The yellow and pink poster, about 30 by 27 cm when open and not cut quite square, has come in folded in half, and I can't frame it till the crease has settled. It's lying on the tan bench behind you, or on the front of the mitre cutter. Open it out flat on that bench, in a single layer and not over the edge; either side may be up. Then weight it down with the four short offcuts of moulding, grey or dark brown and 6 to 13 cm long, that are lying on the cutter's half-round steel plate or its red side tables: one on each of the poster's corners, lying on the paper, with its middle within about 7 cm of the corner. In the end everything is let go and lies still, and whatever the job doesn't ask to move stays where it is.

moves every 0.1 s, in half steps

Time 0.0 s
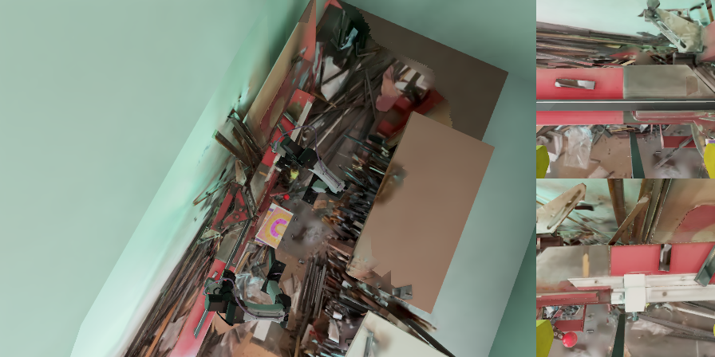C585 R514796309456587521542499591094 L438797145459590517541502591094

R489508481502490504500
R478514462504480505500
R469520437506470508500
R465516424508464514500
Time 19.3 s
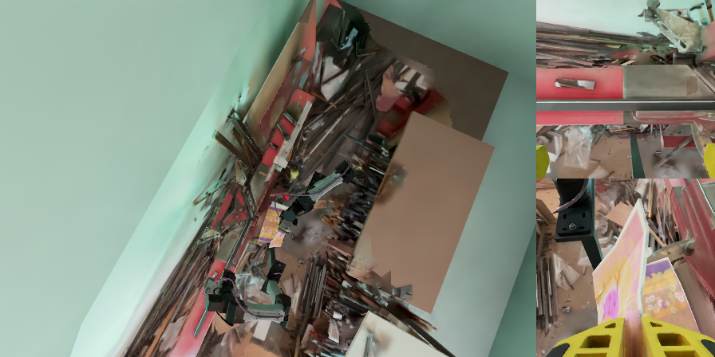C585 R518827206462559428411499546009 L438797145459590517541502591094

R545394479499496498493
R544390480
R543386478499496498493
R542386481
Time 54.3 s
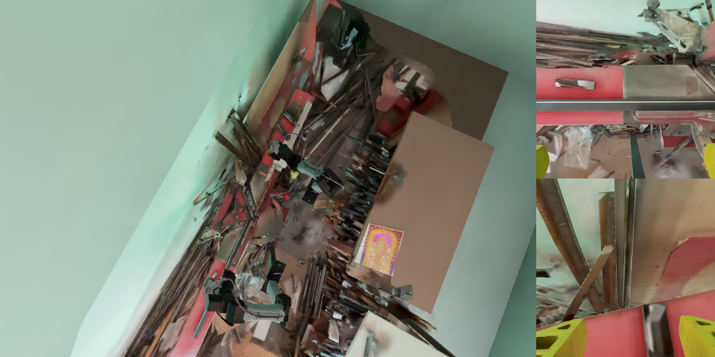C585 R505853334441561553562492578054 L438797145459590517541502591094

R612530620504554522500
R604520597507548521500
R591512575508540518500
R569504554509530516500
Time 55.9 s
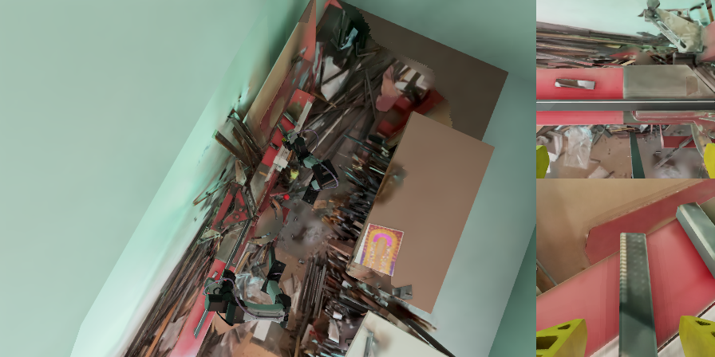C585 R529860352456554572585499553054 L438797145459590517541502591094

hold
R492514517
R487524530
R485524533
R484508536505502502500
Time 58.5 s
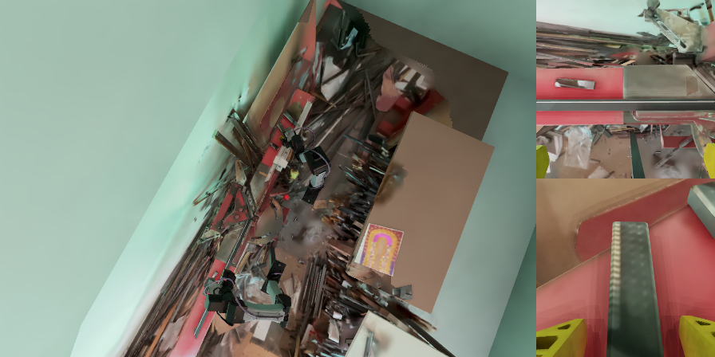C585 R526871358456555571585499553054 L438797145459590517541502591094

hold
hold
hold
hold
R500500500502500499460
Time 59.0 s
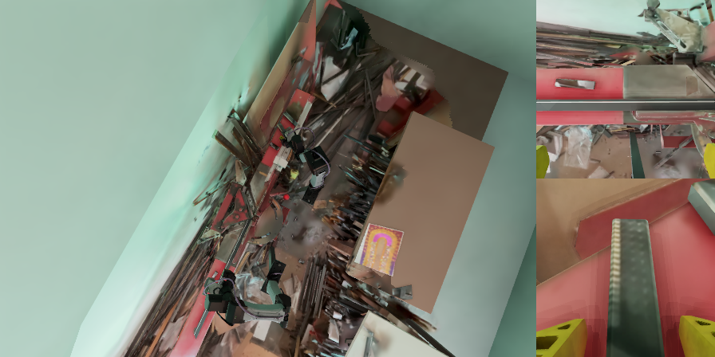C585 R526871358456555571585499553045 L438797145459590517541502591094

R500500500502500499460
R500500500502500499465
R500500500501500502473
R500500500501500502473
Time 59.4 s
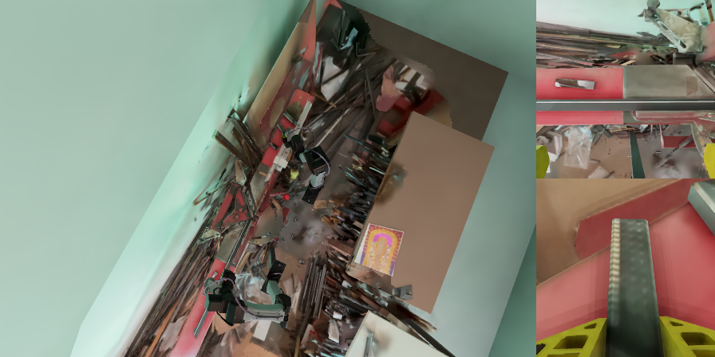C585 R526871358456555571585499553028 L438797145459590517541502591094

R499500498501500502473
R499482498
R499464498
R490418493500494500490
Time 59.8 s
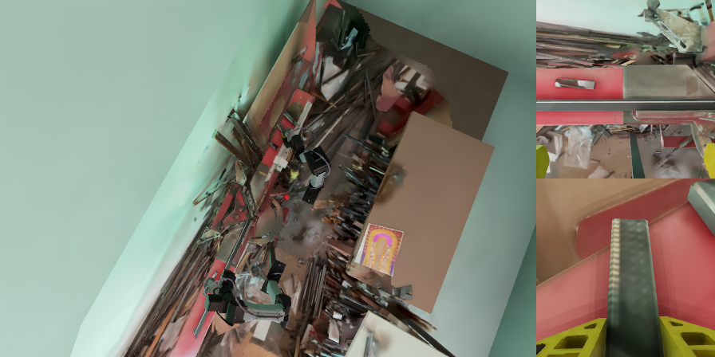C585 R526870358456556571585499553028 L438797145459590517541502591094

R482374490503488501490
R466350483503484501490
R452354472500480500490
R436386448491478495490
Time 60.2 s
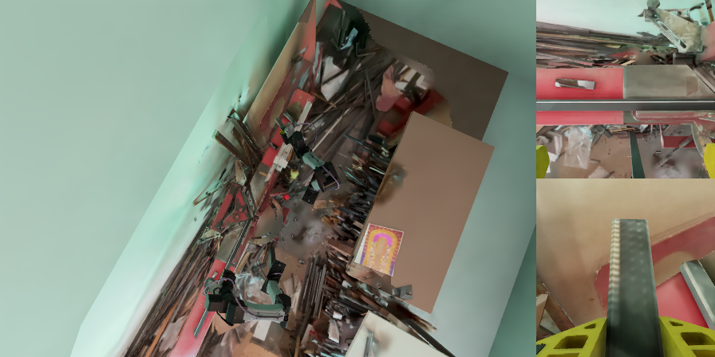C585 R520844358450548572582498557028 L438797145459590517541502591094

R431408435485478491490
R456448448485484491490
R483478468488494492490
R508500483490502493490
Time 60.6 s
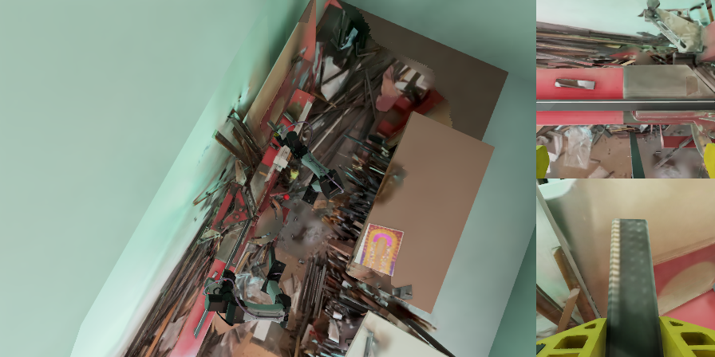C585 R512836351445553564575499566028 L438797145459590517541502591094

R508500490494502496490
R505488497
R503482501
R500480500
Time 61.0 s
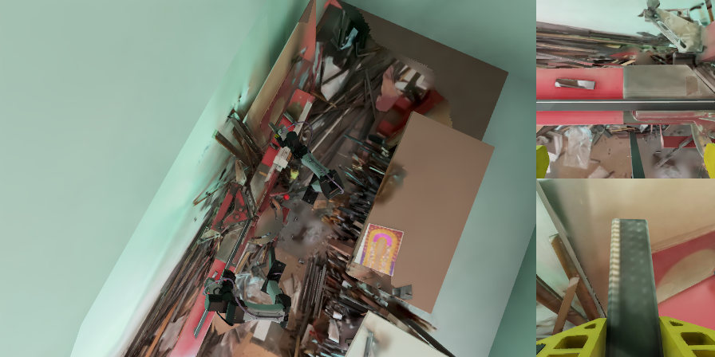C585 R513838350446556563576499565028 L438797145459590517541502591094

R499478503
R497482503
R498488505
R499496503
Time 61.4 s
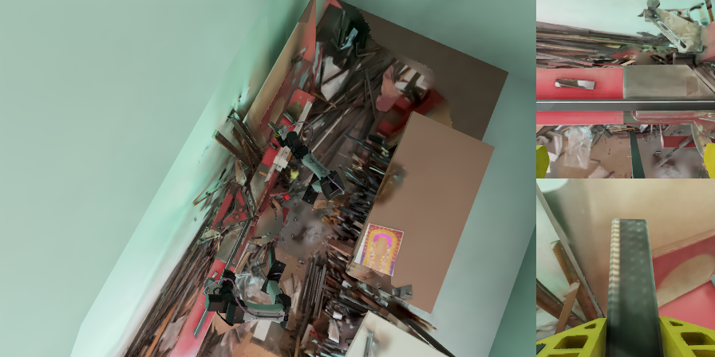C585 R513835350446555564576499565028 L438797145459590517541502591094

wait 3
R494498496
R481494482500492500490
R463486462500486500490
R440476435500476500490
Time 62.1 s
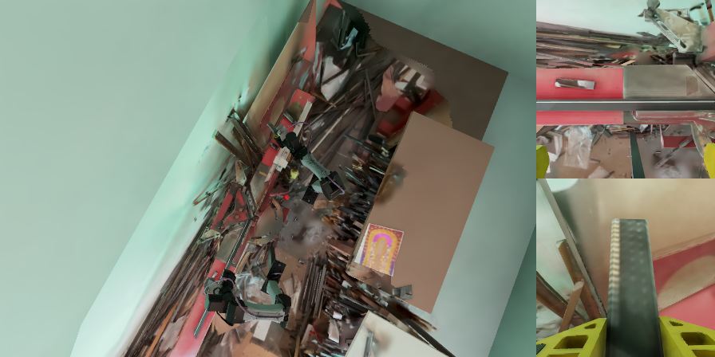C585 R509834347443555562573499568028 L438797145459590517541502591094

R423466408500466500490
R416462384500460500490
R417460362497454499490
R422460340496450495490
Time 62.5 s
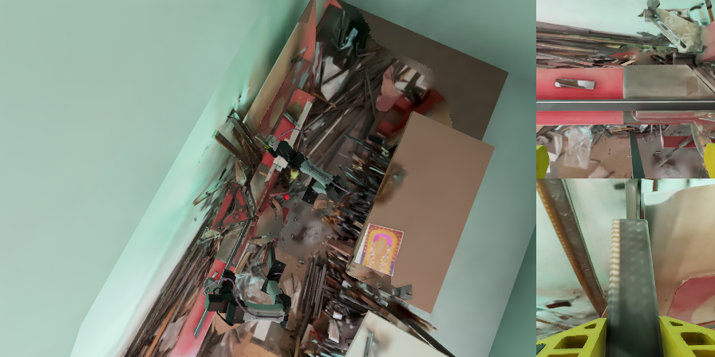C585 R494826328429552548555499583028 L438797145459590517541502591094

R435460321496446495490
R452460304497442493490
R474464294497440493490
R496464290498438490490
